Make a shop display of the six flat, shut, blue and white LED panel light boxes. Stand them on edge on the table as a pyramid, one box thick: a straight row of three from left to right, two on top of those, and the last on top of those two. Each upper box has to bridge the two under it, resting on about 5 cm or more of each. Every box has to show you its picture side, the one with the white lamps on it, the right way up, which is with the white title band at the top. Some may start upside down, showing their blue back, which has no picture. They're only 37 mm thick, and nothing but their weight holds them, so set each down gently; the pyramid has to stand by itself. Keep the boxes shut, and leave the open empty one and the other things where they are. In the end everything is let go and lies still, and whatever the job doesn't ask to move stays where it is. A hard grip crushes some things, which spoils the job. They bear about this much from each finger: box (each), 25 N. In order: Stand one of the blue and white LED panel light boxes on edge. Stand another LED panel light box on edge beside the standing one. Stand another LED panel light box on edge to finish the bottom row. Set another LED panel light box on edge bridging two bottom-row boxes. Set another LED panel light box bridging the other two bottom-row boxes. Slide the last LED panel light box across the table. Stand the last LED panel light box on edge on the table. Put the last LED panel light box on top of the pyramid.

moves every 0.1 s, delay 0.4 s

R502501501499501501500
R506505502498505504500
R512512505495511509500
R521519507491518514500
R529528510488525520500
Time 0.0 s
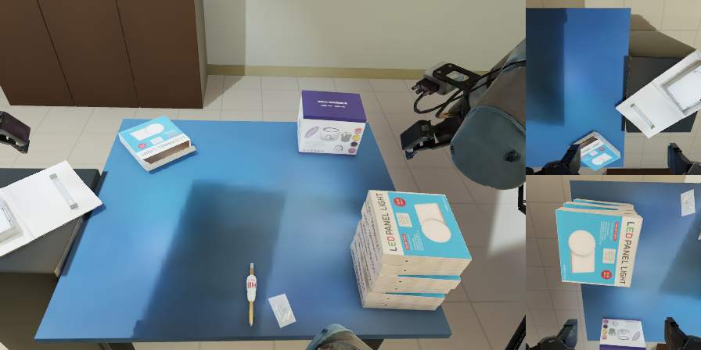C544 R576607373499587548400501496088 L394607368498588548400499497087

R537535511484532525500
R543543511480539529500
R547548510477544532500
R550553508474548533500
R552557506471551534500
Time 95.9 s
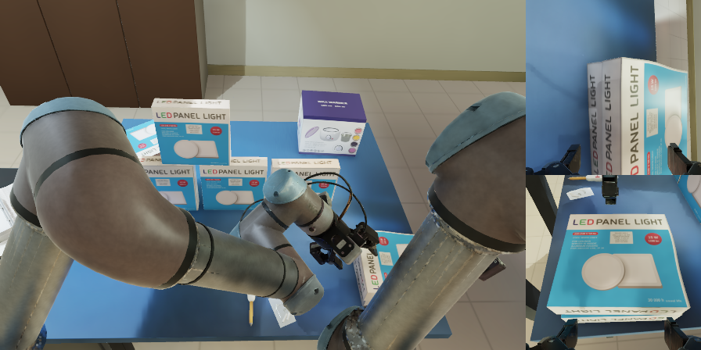C544 R616690373446584503505500600087 L566691373567574496574433496087

R491520501 L503518505499499490500
R489519501 L504518505499499490504
R486514501 L505518505499500490505
R484509501 L507517505499500489505
R482505501 L510514504500500489505
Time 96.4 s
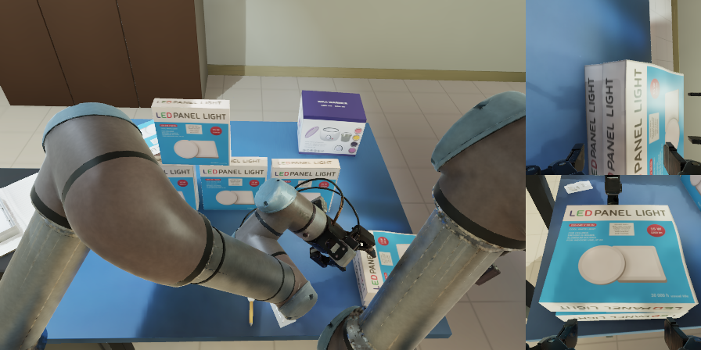C544 R615696373446584503505500600087 L567695374574567496567426496077

R481502502 L512512503500500489500
R481500502 L510509502500500492500
R481500502 L507507501500500495500
R481500502 L504505501
R481499501 L501504500
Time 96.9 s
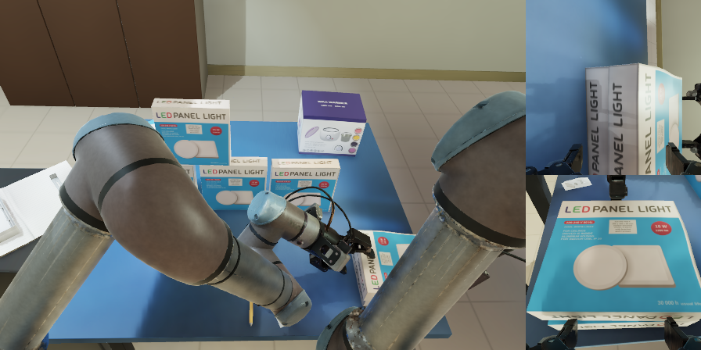C544 R611700374445584502505501600087 L569699375580559496559419497083

R480499501 L500503500
R480499501 L500503500
R483499501 L500503500
R487499501 L500502500
R491499501
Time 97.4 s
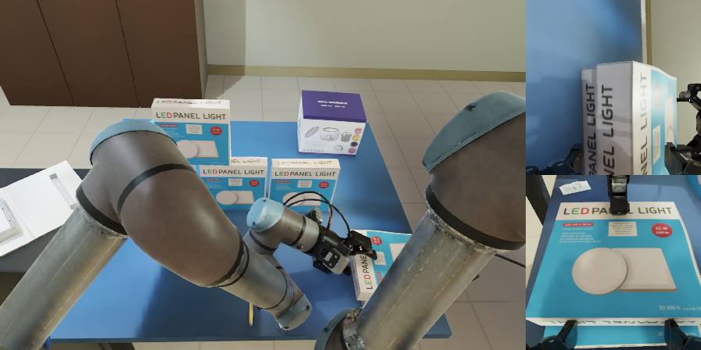C544 R606700374445584502505501600087 L571700376584555496555416497083

R494499501
R501494501 L500491500
R507488500 L501481500
R515478500 L504465500500500500490
R523469499 L507451500500500500490
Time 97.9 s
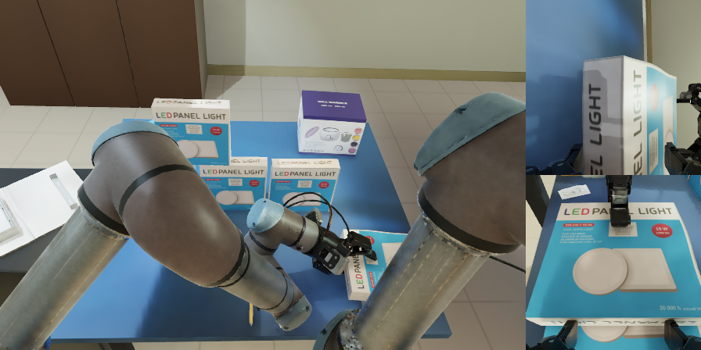C544 R601700374445584502505501600087 L571701376584555496555416497083

R527465499 L512444499500500500472
R529463498 L516440499500500499472
R526467498 L518446499500500499460
R523471498 L518453499500500499464
R517479499 L513466498500500500471
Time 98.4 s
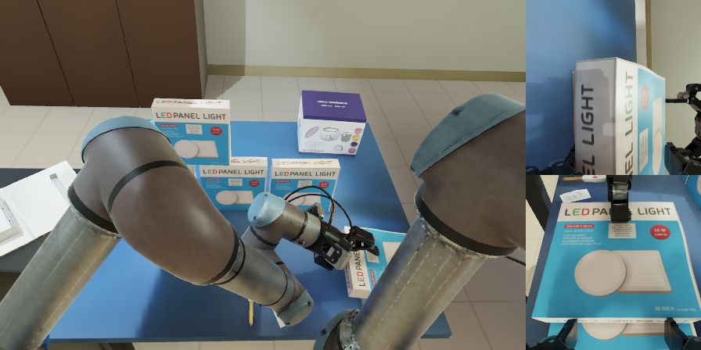C544 R603696374445584502505501600087 L572695376583555496555416497080

R512487499 L509478499500500500482
R508492500 L505486499500500500489
R505496500 L503492499
R504498500 L502494499
R503498499 L501495499
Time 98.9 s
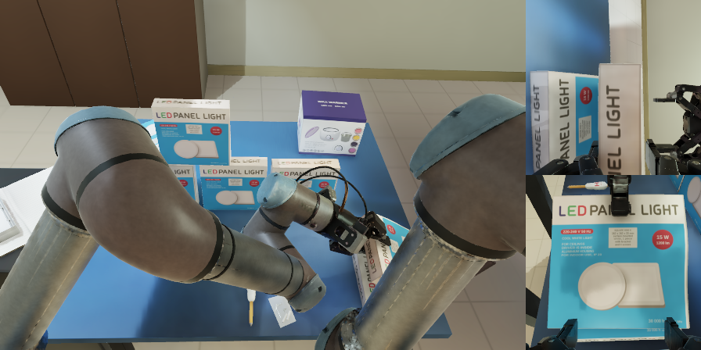C544 R609687374445584502505501600087 L576681376584555496555416498043

R503499499 L501496499
R502499499 L500497500
hold
hold
hold
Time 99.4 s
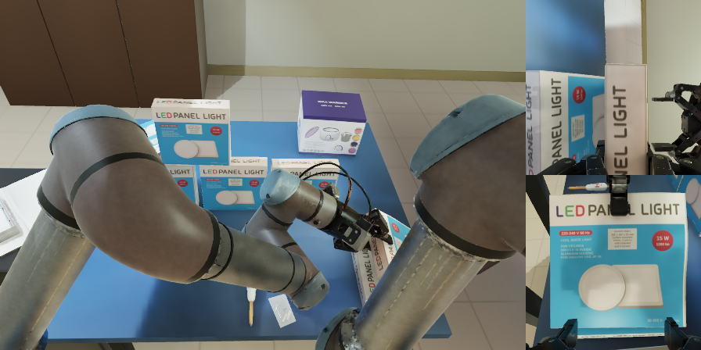C544 R611685374445584502505500600087 L577678376584555496555416498037

hold
R501497500 L498495501500500503500
R502494500500500498500 L497490502500501505500
R505488500500500497500 L491480505501503510500
R507482500500500495500 L486471507501506514500
R509476500500500494500 L478463511502510518500
R511471500500500493500 L472457513503514522500
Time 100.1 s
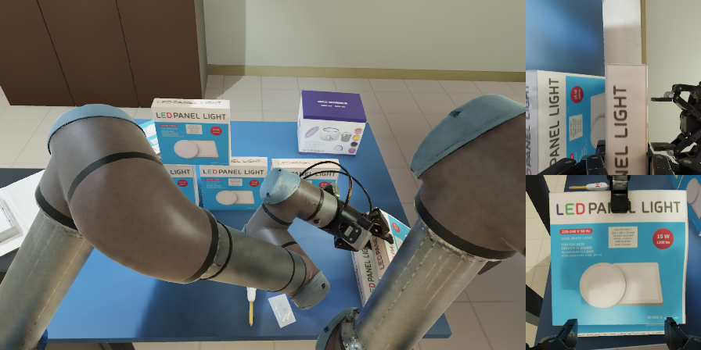C544 R611685374446584503505500600087 L577677376583555496555417498037

R511469500500500492500 L468455514504517523500
R511468500500500492500 L466454515504520523500
R511469500499500492500 L466455514505522523500
R510471500499500493500 L467457514506523522500
R510472500499500493500 L468459514507524522500
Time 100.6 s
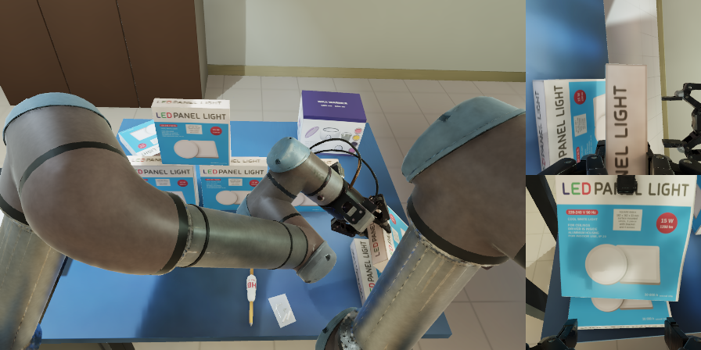C544 R614679374450587503505500600087 L573669378573567491567426492037

R509473500500500493500 L469461513508524521500
R509475500500500494500 L470463513509525520500
R508476500500500494500 L471465512509525519500
R508477500500500494500 L472467512510525518500
R507478500500500495500 L474471512511525518500
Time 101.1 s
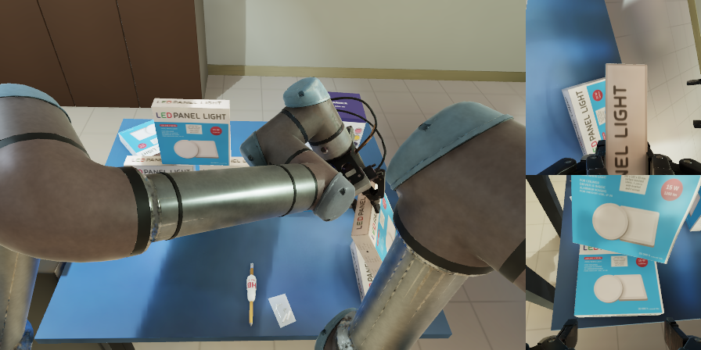C544 R617670373457590502505500600087 L563656383552583482578445471037

R507479500499500495500 L476473511512526518500
R507480500499500495500 L477474511513526517500
R507481500499500495500 L478476511513526516500
R506482500500500495500 L479477511514526515500
R506483500500499496500 L481479510514526514500
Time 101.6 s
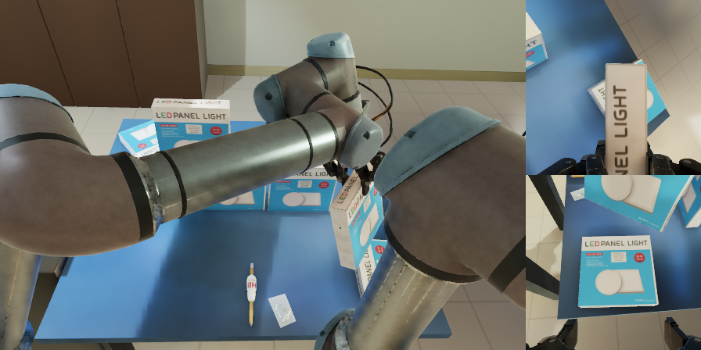C544 R620662373463593502505500600087 L554644387527594481576467444037

R505484501500499496500 L483481509514525513500
R504487501500500497500 L486484508513522511500
R503489501 L489488507511519509500
R502493501 L493492505508513506500
R501496500 L496494503505508503500
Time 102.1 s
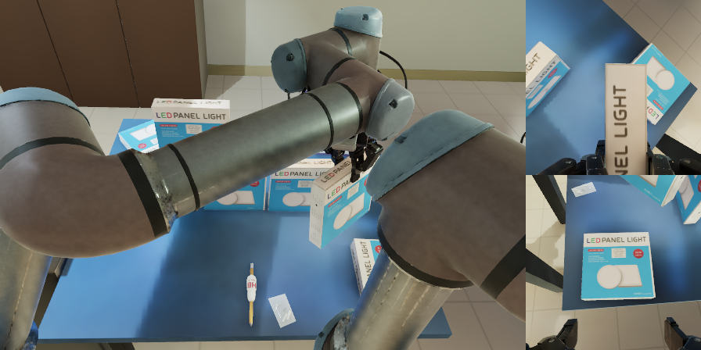C544 R622657373468595502505500600087 L548637390508599491561488422037

R500498500 L498496501503504501500
L499498500
hold
hold
hold
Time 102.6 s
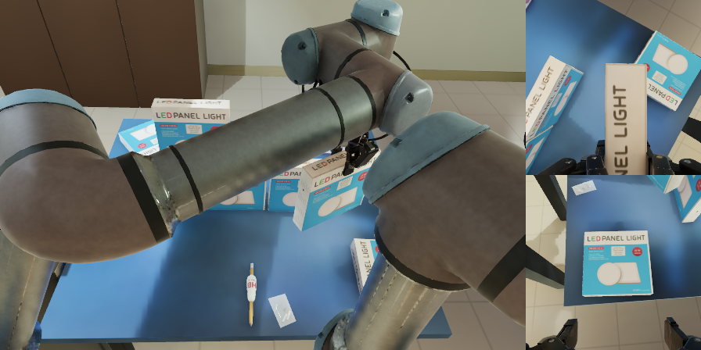C544 R623654373470595502505500600087 L545634392500600499549499413037

hold
hold
hold
L497498505500501500500
L489493518500505500500
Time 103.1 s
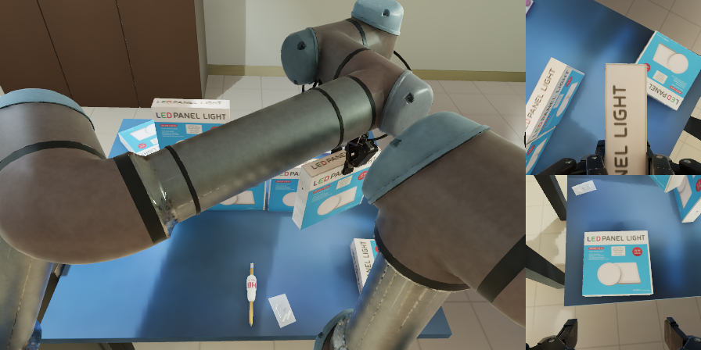C544 R623654373470595502505500600087 L545633392500600500548500412037

L476486536500510500500
L461479556500515500500
L446474571499520501500
L432469581499523501500
L423467583499524500500
L420469578500524500500
L426473566500521500500
L441480550500516500500
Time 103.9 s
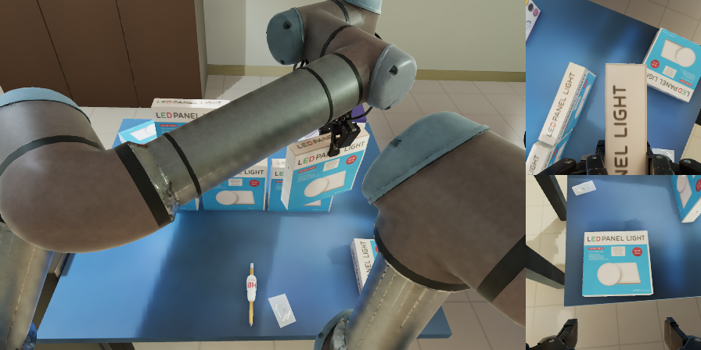C544 R623654373470595502505500600087 L537628404501600500538500407037

L460488532500511500500
L476494519500506500500
L487498510499503500500
L494500505
L497501503
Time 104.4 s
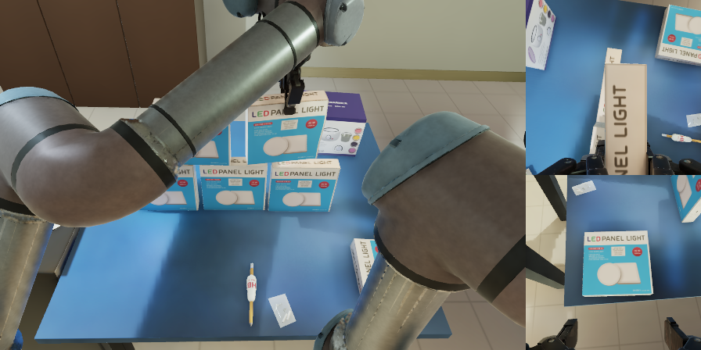C544 R623654373470595502505500600087 L516619425501600500516500401037

L499502502
L499502501
hold
hold
hold
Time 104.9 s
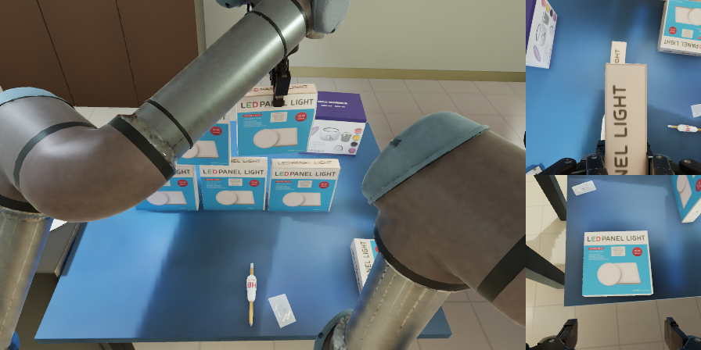C544 R623654373470595502505500600087 L511618429501600500512500401037

hold
L501510503499503500500
L500529509497508501500
L500539513496511501500
L500535511497509500500
L500525508498507500500
L500515505499504500500
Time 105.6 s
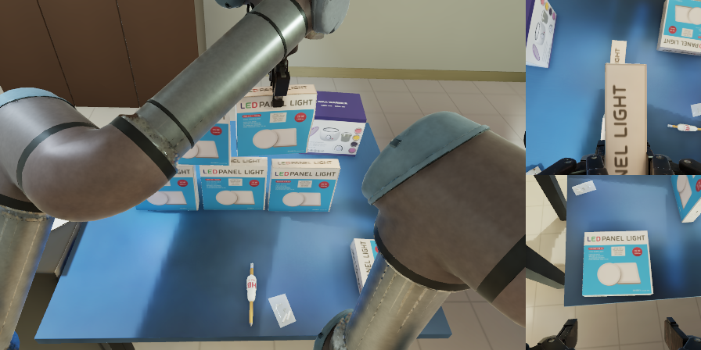C544 R623654373470595502505500600087 L511619429501600499511499401037

L500507502
L500504501
hold
hold
hold
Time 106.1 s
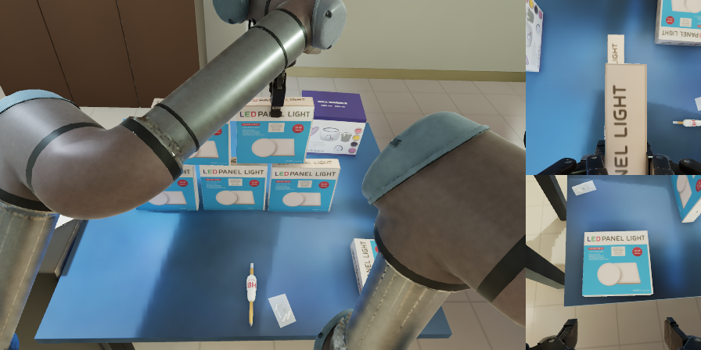C544 R623654373470595502505500600087 L511627432500600496503496400037

hold
hold
hold
hold
L500501500
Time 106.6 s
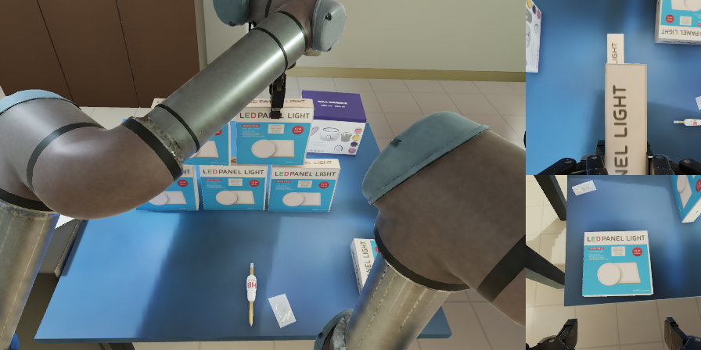C544 R623654373470595502505500600087 L511628432500600496502496400037

hold
L500503500
L500503500
L500503500
L500502500
L500502500
L500502500
L500502500
L499502500
L499502499
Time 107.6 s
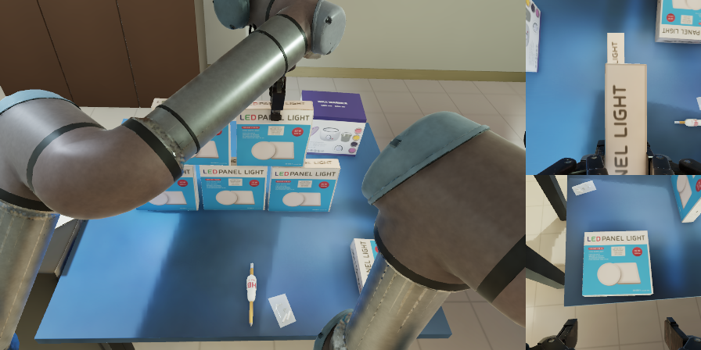C544 R623654373470595502505500600087 L511630432500600496502496400037

L500500500
hold
L500499500
hold
L500499500500500500525
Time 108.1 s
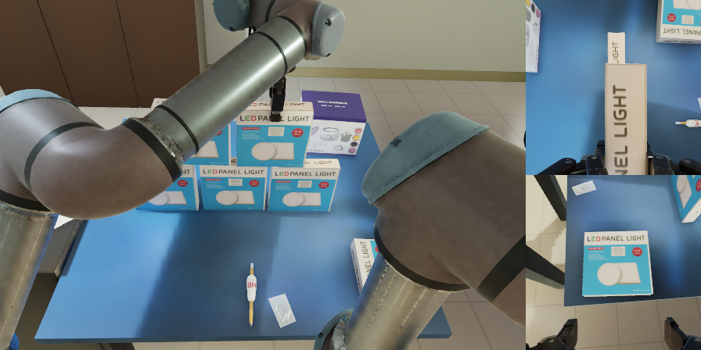C544 R623654373470595502505500600087 L511631432500600496502496400037

L500499500500500500525
L500499500500500500525
L500499500500500500525
L500494500500500500518
L500489500
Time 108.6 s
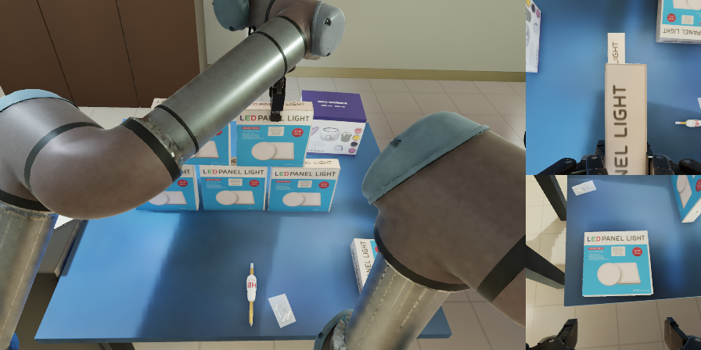C544 R623654373470595502505500600087 L511630432500600496502496400037

L500479500
L500470500
L500462496
L500457492
L501455483
